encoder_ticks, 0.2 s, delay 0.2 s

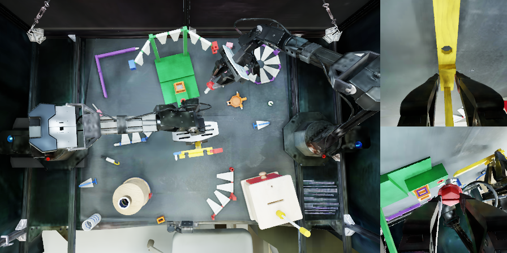R joints -53 19 17 54 69 93, 201 -97 104, -50 57 -65, -86 -28 42, 23. L joints 6 33 -9 -12 60 -86, -2 -39 42, -19 -13 -97, 13 -99 11, 20. Camera -20 6 857, 9 -2 -100, -1 -100 2
1447,2265,2245,2664,2833,3101,23,2118,2424,1950,1907,2727,1068,20

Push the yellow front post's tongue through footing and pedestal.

1448,2284,2237,2670,2836,3105,0,2126,2432,1961,1894,2736,1054,0
